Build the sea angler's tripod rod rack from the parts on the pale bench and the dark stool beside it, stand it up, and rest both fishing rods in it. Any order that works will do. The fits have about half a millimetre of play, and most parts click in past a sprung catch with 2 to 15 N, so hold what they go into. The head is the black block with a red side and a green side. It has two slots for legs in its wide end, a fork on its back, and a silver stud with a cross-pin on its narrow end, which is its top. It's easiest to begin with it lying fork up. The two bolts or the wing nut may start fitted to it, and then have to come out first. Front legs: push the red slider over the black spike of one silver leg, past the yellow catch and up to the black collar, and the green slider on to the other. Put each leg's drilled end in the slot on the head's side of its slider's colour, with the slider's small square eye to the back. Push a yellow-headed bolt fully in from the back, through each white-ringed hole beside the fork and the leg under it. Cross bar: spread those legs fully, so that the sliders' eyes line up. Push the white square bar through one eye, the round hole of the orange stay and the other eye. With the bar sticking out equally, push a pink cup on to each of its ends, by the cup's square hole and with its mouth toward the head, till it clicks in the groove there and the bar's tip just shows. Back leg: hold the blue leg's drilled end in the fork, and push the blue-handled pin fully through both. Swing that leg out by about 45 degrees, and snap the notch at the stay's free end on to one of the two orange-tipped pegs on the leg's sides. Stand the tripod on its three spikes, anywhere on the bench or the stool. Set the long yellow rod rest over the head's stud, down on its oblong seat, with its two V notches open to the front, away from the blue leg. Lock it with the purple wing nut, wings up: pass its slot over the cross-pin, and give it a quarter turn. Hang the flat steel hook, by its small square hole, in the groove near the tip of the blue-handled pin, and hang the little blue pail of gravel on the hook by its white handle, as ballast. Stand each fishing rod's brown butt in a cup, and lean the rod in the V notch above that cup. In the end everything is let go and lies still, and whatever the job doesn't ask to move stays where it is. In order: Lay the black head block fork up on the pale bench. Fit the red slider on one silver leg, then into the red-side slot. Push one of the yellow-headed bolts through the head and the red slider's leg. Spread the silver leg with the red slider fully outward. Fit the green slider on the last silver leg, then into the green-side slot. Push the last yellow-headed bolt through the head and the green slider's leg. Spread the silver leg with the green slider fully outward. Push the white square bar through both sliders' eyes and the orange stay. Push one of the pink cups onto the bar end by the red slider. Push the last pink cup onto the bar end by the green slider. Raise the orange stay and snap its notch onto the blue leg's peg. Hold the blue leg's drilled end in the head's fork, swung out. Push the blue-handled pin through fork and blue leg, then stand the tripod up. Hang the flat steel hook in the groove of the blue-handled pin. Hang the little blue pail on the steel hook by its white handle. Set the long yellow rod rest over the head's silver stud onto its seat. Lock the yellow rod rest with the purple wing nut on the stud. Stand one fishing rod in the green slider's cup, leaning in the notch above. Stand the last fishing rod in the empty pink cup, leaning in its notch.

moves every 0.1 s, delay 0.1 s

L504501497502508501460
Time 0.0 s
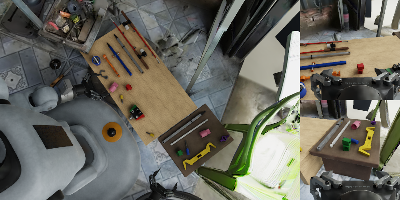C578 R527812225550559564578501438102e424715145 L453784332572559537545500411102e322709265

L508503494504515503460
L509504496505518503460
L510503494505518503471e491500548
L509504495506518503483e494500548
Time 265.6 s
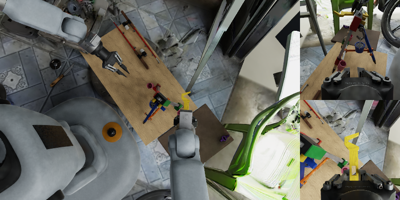C578 R540761294515587547599484498021e531657176 L478768336565562457445500417019e363658371

R477468516500482493490e503468512
R478470513499483493490e502463513
R480471507498482492490
R480472505498482492490
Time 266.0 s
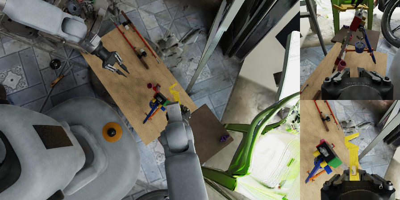C578 R531750299511587549594475523021e532646180 L478768336565562457445500417019e363658371

R478476503498483492490
R476478503497483493490e496462515
R472484503497483493490e496459521
R474488503497483492490
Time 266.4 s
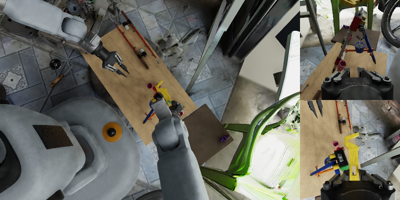C578 R521742300508587548583467546021e532636184 L478768336565562457445500417019e363658371

R481495500498489496490
R483499500498492497490
R483502498498491496490e495474521
R480502498498490497490e493470525
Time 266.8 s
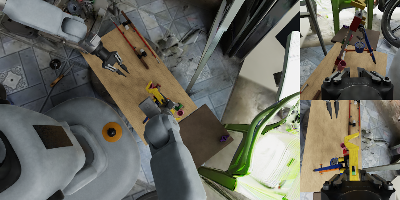C578 R512742301505588546573465559021e530628191 L478768336565562457445500417019e363658371

R488502496497492496490
R494500499499496498490
R494502499499498499490
R495505498499498498490e494484516
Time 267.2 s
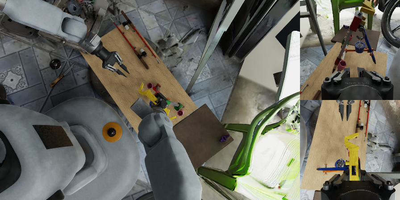C578 R510742300505590544567464565021e529621197 L478768336565562457445500417019e363658371

R494506498499497498490e493481520
R496505496499497498490
R496505498499497499490
R495505499499497499490e496491513
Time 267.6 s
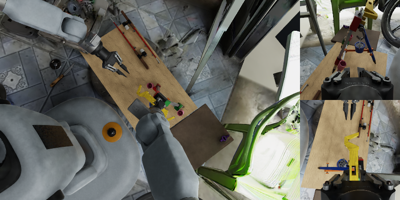C578 R507745299505590543564464568021e527617202 L478768336565562457445500417019e363658371

R496504499e494489513
hold
hold
hold
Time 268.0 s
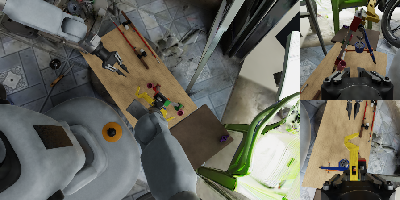C578 R507746299505590543563464569021e526614206 L478768336565562457445500417019e363658371

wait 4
R502499503
R504498505
R506498506
R507498506e495491510
R507498506500501499490e494490512
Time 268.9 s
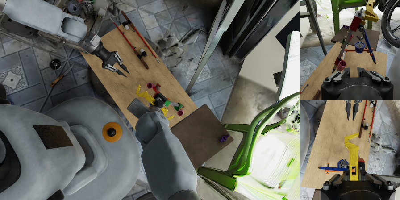C578 R507745301504590543563464569021e525614207 L478768336565562457445500417019e363658371

R509498504
R508498505
R507498505
R507498506500501499490
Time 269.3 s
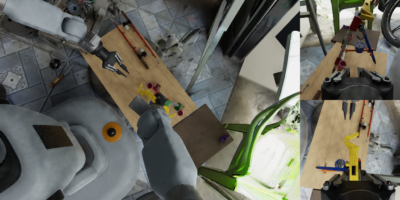C578 R510745302505590543563464569021e524611210 L478768336565562457445500417019e363658371

R504499504e496495507
R502499502e497495506
R503500500
R502500500
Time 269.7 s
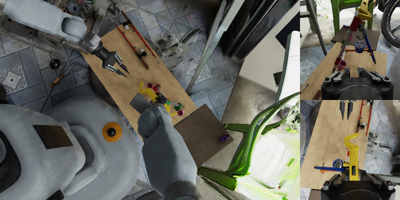C578 R510744303506590543563463568021e523611211 L478768336565562457445500417019e363658371

R502503501
R503506502
R503506501
R503506501
R504507502
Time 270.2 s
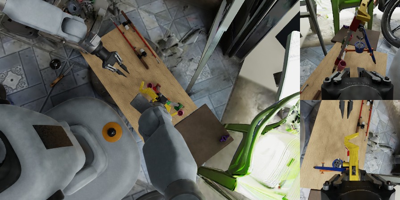C578 R511746304506590543563463568021e524611212 L478768336565562457445500417019e363658371

R503507501
R503507501e499500508
R503507502e499500509
R504506501
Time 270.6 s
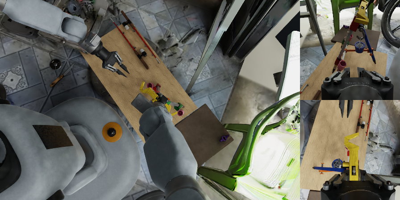C578 R511748304506590543563463568021e524612214 L478768336565562457445500417019e363658371

R503506501
R503507501
R503506501
R503507501
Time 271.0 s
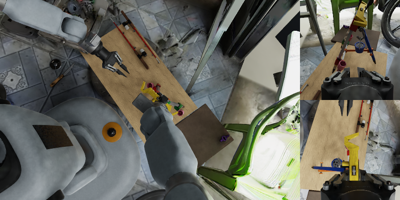C578 R512750305506590543563463568021e524613216 L478768336565562457445500417019e363658371

R503508502
R503507501
R502504500
R500500500
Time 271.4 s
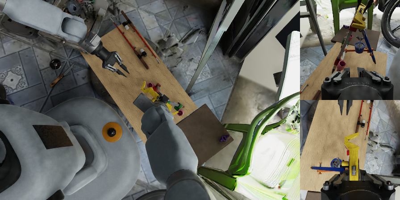C578 R512751306506590543563463568021e525614217 L478768336565562457445500417019e363658371

hold
hold
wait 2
R500500500500500500514
R500500500500500500514
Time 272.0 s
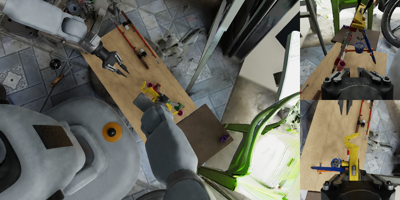C578 R512751306506590543563463568022e525614217 L478768336565562457445500417019e363658371

R500500500500500500512
hold
R502488492500501500511
R504477483500503501510
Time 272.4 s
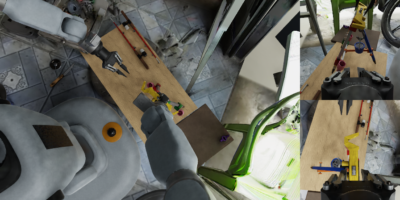C578 R512750305506590543563463568037e524613214 L478768336565562457445500417019e363658371

R515480477500508502507
R523489474500512502500
R522495475500512502500
R522498476503512504500
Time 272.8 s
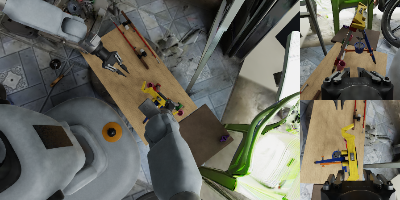C578 R519744295509591541573466559043e523610203 L478768336565562457445500417019e363658371

R525500476505513506500
R521501480504511505500
R521506483506511505500e504518465
R526511484508513506500e505526461
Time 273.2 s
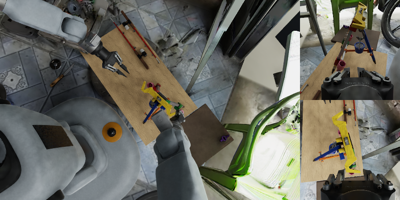C578 R527744288510588547583467544043e524614190 L478768336565562457445500417019e363658371

R520512485505510505500
R520515489505510504500
R524520491507512504500
R522521488505511504500
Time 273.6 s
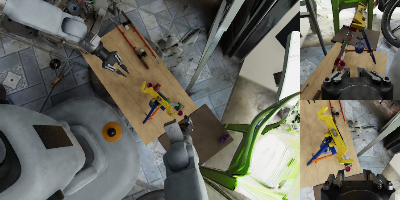C578 R537750284512584553591470527043e526622180 L478768336565562457445500417019e363658371

R520522489504511503500
R524524491505514503500
R521524490504512503500
R521524491503512503500
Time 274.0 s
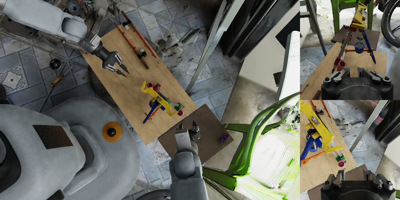C578 R545758280517581556596472510043e528631177 L478768336565562457445500417019e363658371

R525525491503515503500
R520521492502512502500e504524494
R519522491502512502500e503524495
R524524492502515502500
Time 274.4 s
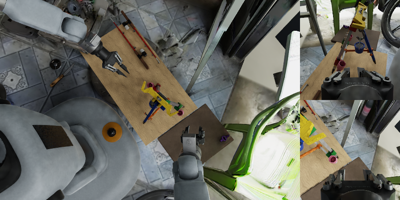C578 R553766278525579556597476491043e530639176 L478768336565562457445500417019e363658371

R519521492501512502500
R518521493501511502500
R523524492501515502500
R518520493500511502500
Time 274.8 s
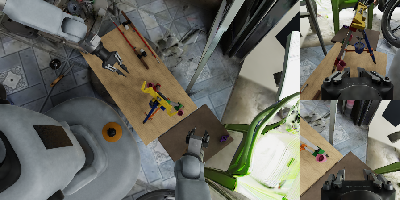C578 R562775275534579551593479471043e532646178 L478768336565562457445500417019e363658371

R517521495499510502500
R523524494500514503500
R520522495500512502500e503521505
R521523493499512502500e502522505
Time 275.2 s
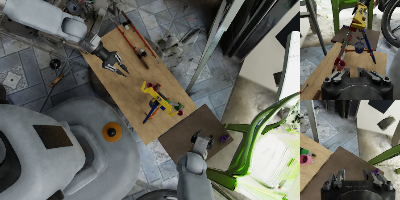C578 R570783273538581545588482457044e533652183 L478768336565562457445500417019e363658371

R523526493500514504500
R521523494500511503500
R522522494499511503500
R524525494499513504500
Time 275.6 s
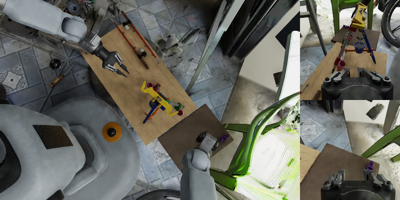C578 R578792270541583537580487441044e534660186 L478768336565562457445500417019e363658371

R522522495500511504500
R522523494502511504500e499523507
R524524493502512503500
R521523493502511503500
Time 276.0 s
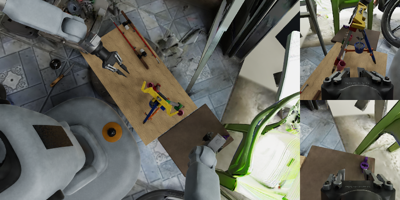C578 R587801269542585532569493428044e534667190 L478768336565562457445500417019e363658371

R512514496501506501500
R511511496501506501500
R511512497502506501500
R511511497502505501500
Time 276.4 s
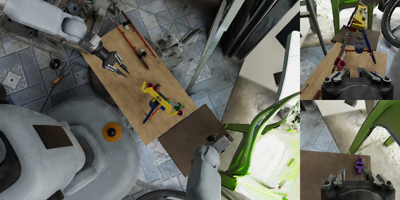C578 R592806268543585531563497422044e534672193 L478768336565562457445500417019e363658371

R509510496501505501500
R508508497501504501500
R506507498501503500500
R506507496501503500500
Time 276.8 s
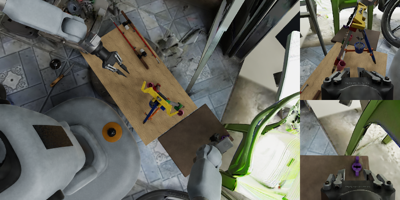C578 R595809267543585530558499419044e533676195 L478768336565562457445500417019e363658371

R505507497501503501500
R506506498501503501500
R504504498
R502502498e498505497
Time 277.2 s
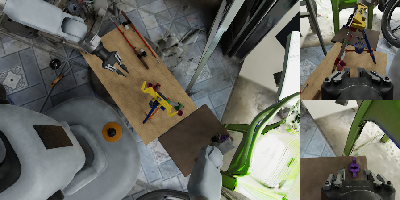C578 R596811267543585530555501417044e533678195 L478768336565562457445500417019e363658371

R501501499
R502501497
R502501496
R501501496
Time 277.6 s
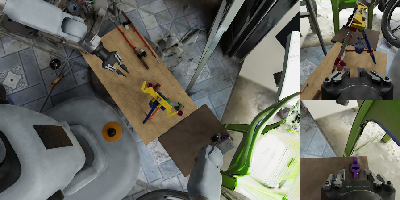C578 R596812268543585530556501417044e532679195 L478768336565562457445500417019e363658371

R501501496
R501501497
R501501498
R501500498
R501500498
R501500498
R501500498
hold
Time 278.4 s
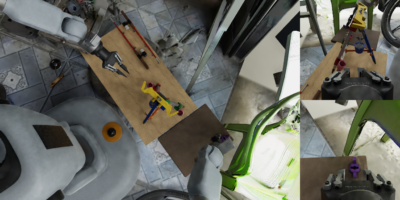C578 R596812267543585529555501417044e532679195 L478768336565562457445500417019e363658371

hold
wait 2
R502504501
R503507502500501499500
R503509503
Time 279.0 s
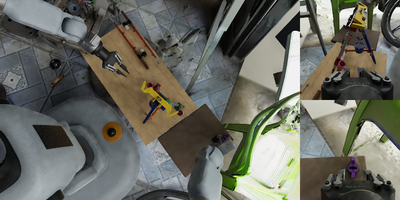C578 R598813266544585529555500416044e532680195 L478768336565562457445500417019e363658371

R501507503
R502505503
R503505503
R502507504
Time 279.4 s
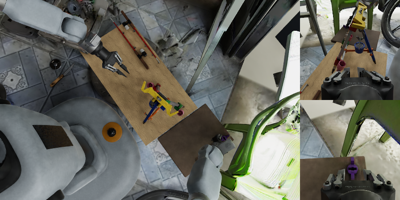C578 R598815267544585529555500416044e532682197 L478768336565562457445500417019e363658371

R502506503
R500503503
R499501502
R499501502
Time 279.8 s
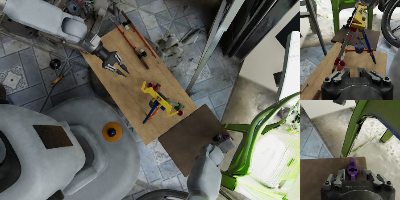C578 R599816268544585529555500416044e531683199 L478768336565562457445500417019e363658371

R499501502
R499501502500500501460
R498501502500500501460
R499500503500500500467
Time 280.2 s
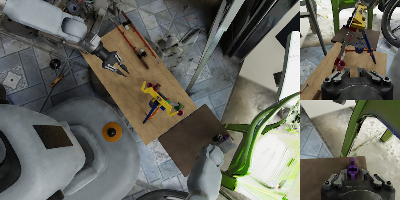C578 R599817267544585529554500416026e531683199 L478768336565562457445500417019e363658371

R499500503500500500474
R499500503500500500474
R499500502500500500474
R499500502
R499500502
R499500502
R499500503
R499500503
R499500502
hold
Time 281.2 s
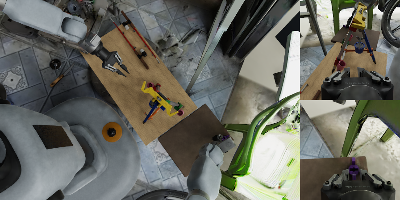C578 R599817268544585528554500416026e532683199 L478768336565562457445500417019e363658371

hold
R490490506
R479481511
R474469523501498498490
R475461531501498497490
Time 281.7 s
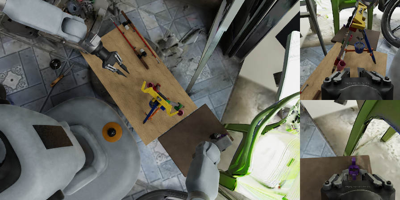C578 R593811271546585528554498416026e533679197 L478768336565562457445500417019e363658371

R475457536502497497490
R476456537502497496490e502487494
R476457533501497496490e501490494
R473458534502497497490
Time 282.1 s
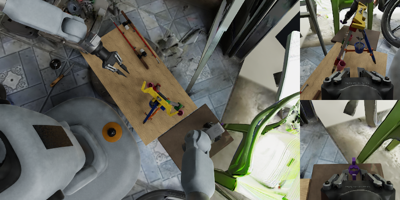C578 R584794284550582529557495418026e534672196 L478768336565562457445500417019e363658371

R473456532502497496490
R472455531502497496490
R469457533503496496490
R467459533504495496490e501497502
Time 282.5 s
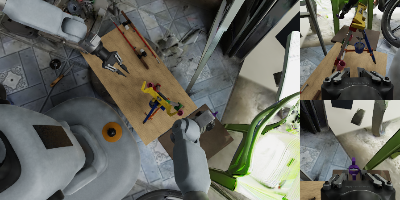C578 R573777295553578533559494419026e535668196 L478768336565562457445500417019e363658371

R464463532504494496490e500501501
R461466530505495496490
R457468526505494496490
R454466524505493497490
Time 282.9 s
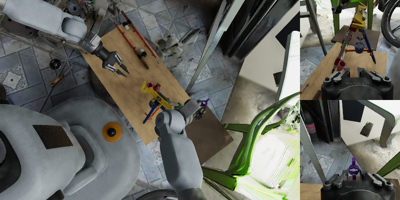C578 R559763306556572541564494423026e535667198 L478768336565562457445500417019e363658371

R455465519505494497490
R454465516506494497490e500504502
R451467510506494497490e499506500
R449470503505495498490
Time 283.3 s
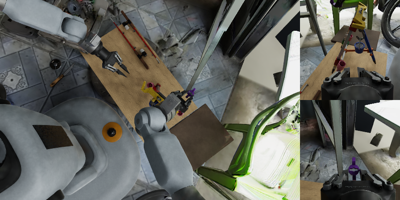C578 R542749312557565550569496428026e535666200 L478768336565562457445500417019e363658371

R453479497504496499490
R458486496503496499490
R462491493502497499490
R475496496
